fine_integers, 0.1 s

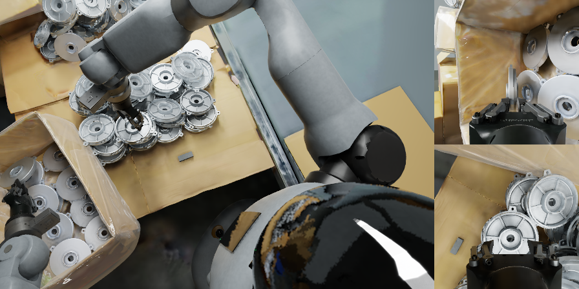R 528 -73 151, -1 10 -99, 100 0 -1, 63. L 666 267 137, 82 -24 -53, -50 15 -85, 15. Camera 105 37 1026, 19 -24 -95, -79 -62 0
52788,-7331,15117,-21690,-21637,-1005,6346,66635,26675,13704,-13983,18611,-10397,1521

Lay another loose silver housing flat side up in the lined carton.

52870,-7274,14115,-21645,-21618,-914,5461,66515,26708,12380,-14033,18619,-10380,463
